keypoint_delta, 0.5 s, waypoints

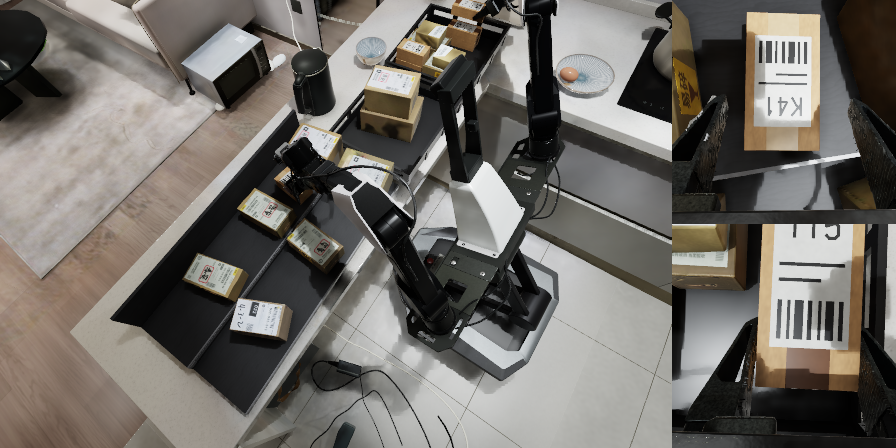R 422 792 1164, -56 75 36, 55 0 84, 50. L -199 796 522, -49 74 46, 68 0 73, 71. Camera 929, -10 90 42, 99 11 0

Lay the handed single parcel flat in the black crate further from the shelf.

R498544504519500528478501466 L497539502504515481516513492
